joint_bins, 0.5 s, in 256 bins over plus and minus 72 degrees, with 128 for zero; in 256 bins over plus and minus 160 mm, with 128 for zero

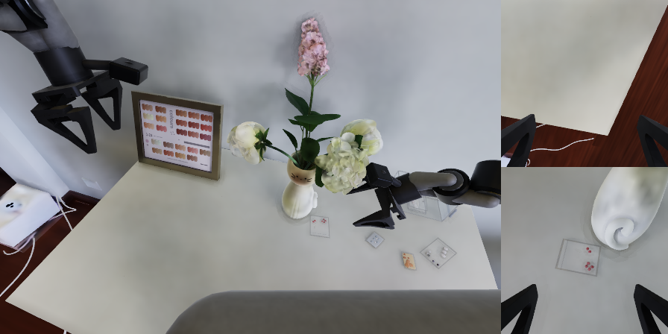R joints -62 63 -94 -84 34 -29 -40, 407 -184 86, 6 75 -66, 100 0 9, 83. L joints -109 66 -100 -88 28 9 -87, 399 312 313, -21 -15 -97, -98 -2 22, 86. Torso joints 589. Base. Camera 65 61 575, 70 0 -72, 0 -100 0

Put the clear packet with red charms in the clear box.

140 123 128 125 140 132 139 238 128 128 128 128 128 128 128 244 128 128 128 128
